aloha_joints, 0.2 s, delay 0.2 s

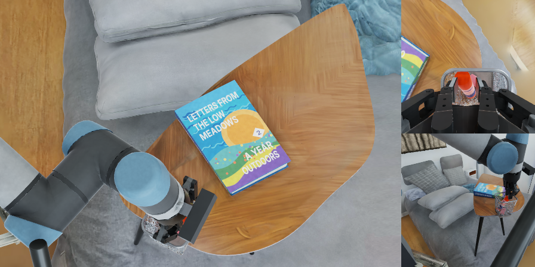R joints -221 -62 93 -128 -78 -8, 620 -297 576, 22 8 -97, -52 -83 -19, 28. Camera 622 -634 1600, 4 45 -89, 100 -8 0
[-3.861, -1.076, 1.627, -2.235, -1.362, -0.133, 0.33]

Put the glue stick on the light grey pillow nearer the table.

[-3.865, -1.075, 1.636, -2.248, -1.402, -0.143, 0.33]
